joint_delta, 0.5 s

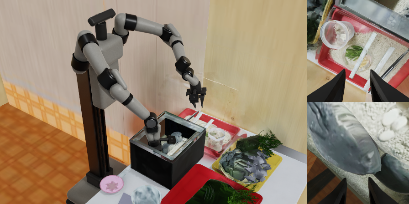R joints -69 18 -105 -55 88 36 -27, 415 -113 74, -12 33 -93, 61 -72 -33, 29. L joints -69 32 -66 -91 19 67 -42, 526 124 271, 24 0 -97, -89 -39 -22, 33. Camera 1196 -1263 1337, -47 68 -56, 82 57 0

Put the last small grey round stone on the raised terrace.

R503501505501501493507501 L500500500500500500500501
